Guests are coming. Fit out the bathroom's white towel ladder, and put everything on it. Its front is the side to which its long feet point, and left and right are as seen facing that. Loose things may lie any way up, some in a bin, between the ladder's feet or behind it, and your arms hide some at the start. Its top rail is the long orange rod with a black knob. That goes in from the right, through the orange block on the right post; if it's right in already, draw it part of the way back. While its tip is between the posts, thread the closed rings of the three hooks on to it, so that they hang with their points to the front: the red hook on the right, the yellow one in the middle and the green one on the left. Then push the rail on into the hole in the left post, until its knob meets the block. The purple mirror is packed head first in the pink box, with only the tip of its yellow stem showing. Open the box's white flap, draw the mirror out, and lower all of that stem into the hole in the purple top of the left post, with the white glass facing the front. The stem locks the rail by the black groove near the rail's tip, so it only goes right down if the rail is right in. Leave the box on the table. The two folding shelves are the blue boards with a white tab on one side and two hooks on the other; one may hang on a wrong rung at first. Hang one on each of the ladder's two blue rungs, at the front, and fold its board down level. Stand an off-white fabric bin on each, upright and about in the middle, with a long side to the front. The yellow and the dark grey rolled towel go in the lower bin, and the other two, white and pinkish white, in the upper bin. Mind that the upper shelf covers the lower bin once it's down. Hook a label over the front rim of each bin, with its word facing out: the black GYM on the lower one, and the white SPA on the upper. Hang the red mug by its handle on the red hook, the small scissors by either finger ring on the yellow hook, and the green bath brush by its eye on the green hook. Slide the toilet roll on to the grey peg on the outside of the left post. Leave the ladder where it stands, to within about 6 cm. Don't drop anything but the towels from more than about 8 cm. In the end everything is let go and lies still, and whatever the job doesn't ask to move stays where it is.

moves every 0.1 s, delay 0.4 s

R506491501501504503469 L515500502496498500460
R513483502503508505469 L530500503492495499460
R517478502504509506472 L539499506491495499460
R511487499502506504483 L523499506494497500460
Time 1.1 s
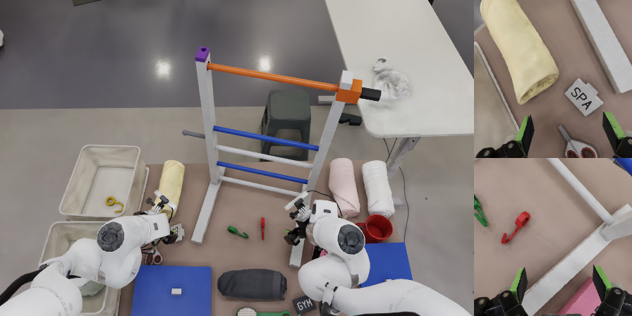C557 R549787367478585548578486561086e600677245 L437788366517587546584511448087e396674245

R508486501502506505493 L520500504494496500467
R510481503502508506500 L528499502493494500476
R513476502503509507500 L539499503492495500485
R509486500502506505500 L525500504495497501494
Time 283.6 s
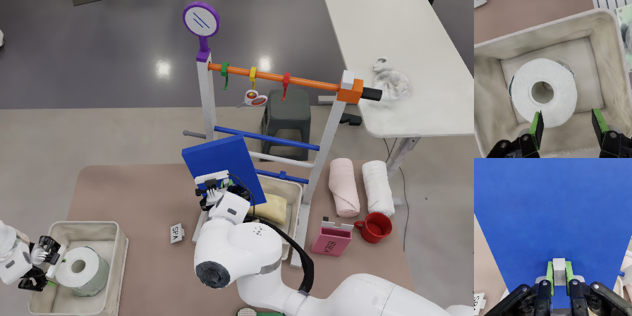C557 R493724371506549587596473509017e591677254 L372765320524597497486500401064e327727210

R520492517510507505490
R518494516509506505490
R521491518511508508490
R521493518510506506490
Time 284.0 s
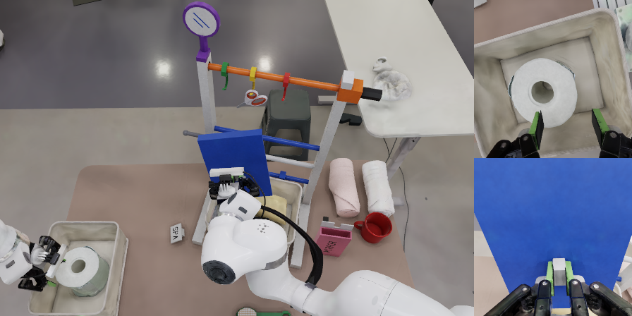C557 R502722379512539591598482495017e592677255 L372765320524597497486500401064e327727210

R513495516507503503490
R510493515506503503490
R512494518506504503490
R507496514504502502490
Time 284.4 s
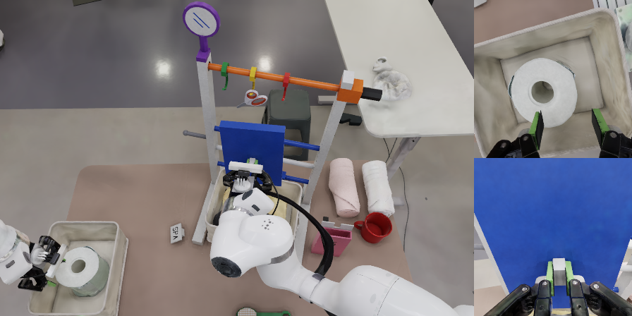C557 R512720386520528594598493482017e592677255 L371765320524597497486500401064e327727210

R503495511
R501494510 Le503496498
R501496510 Le503496498
R500496509
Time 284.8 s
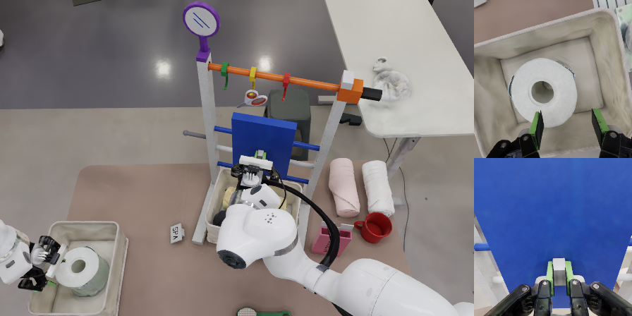C557 R517720392523523595597499477017e591678257 L371765320524597497486500401064e327727210

R500496508
R500495509
R500496509
R500496506
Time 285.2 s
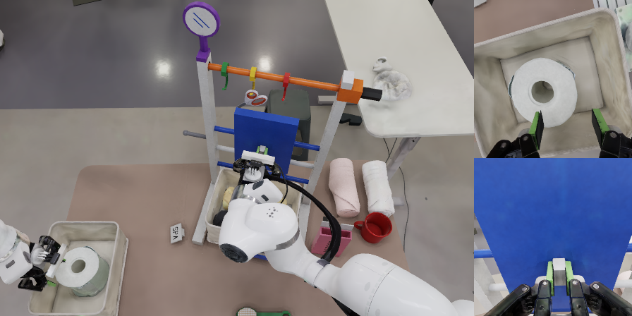C557 R518719396523522595597500476017e591678258 L371765320524597497486500401064e327726210

R499496503
R498496501
R498496501
R498496501
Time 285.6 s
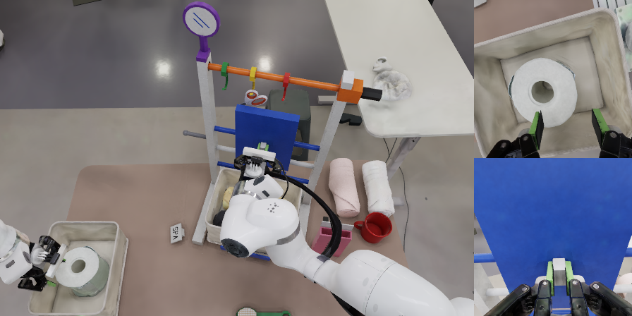C557 R519719399523522595597500476017e590678260 L371765320524597497486500401064e327726209

R499496501
R499497501
hold
hold
R501499503
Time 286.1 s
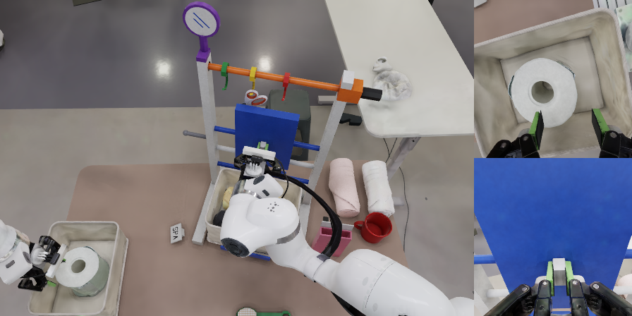C557 R519719399523522595597500476017e590678260 L371765320524597497486500401064e327726209

R502499506
R501500505
R500500505
R501499505501500500490
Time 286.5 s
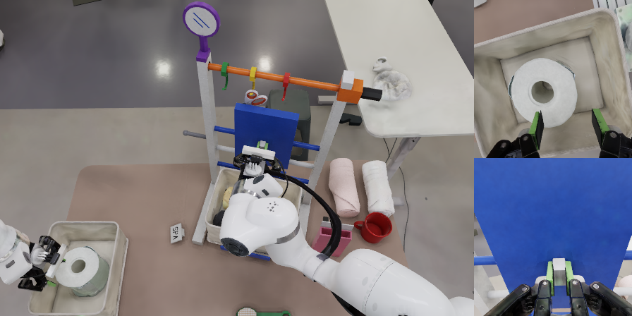C557 R518718399523521595597500477017e589678260 L371765320524597497486500401064e327726209

R501499505
R501500505
R500499506
R501499505
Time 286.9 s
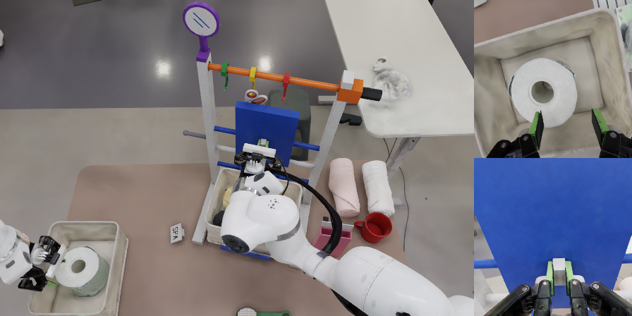C557 R519718401523521595597500476017e589678261 L371765320524597497486500401064e327726209

R500500500
hold
hold
hold
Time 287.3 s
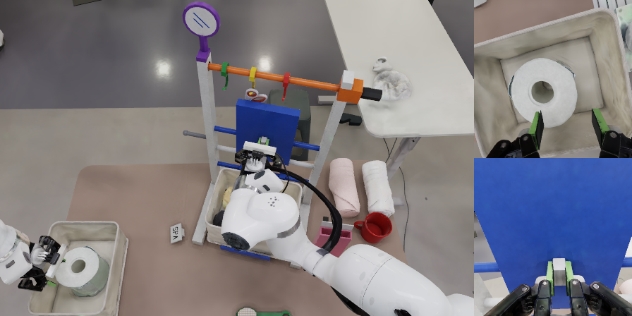C557 R519718403523520595597500476017e588679261 L371765320524597497486500401064e327726209

R500505500
R500510500
R500514500
R501516500
R500511500
R500510499
R499508495505500499490
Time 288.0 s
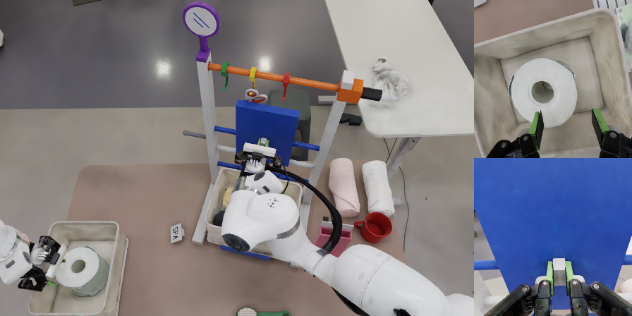C557 R519720403523520595597500476017e588679262 L371765320524597497486500401064e327726209

R497504489511500497490
R497504485515500496490
R497505485514500497490
R497506486513500497490
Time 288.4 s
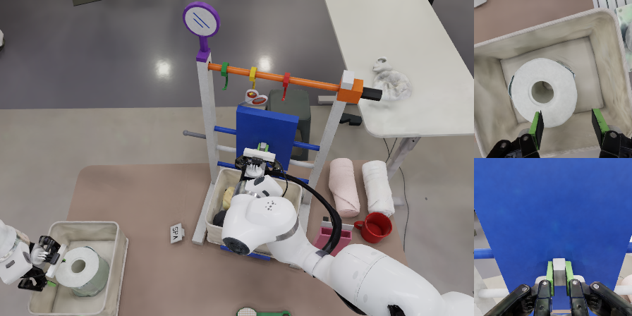C557 R519725402523519595597500477017e587679262 L371765320524597497486500401064e327726209

R497507487513500497490
R497508487514500497490
R497508487514500497490
R499506492508500498519
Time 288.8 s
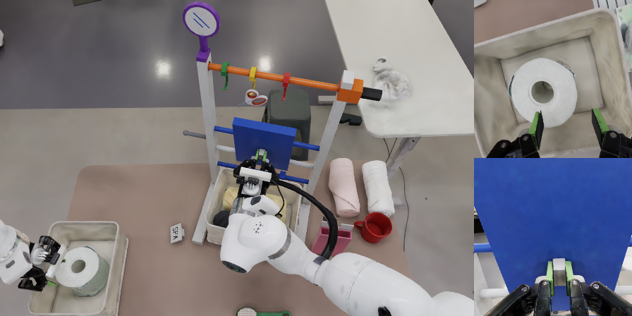C557 R518726398523501597597499477017e586679262 L371765320524597497486500401064e327726209

R500504498502500500519
R501503500498500501519
R501501500499501500510
hold
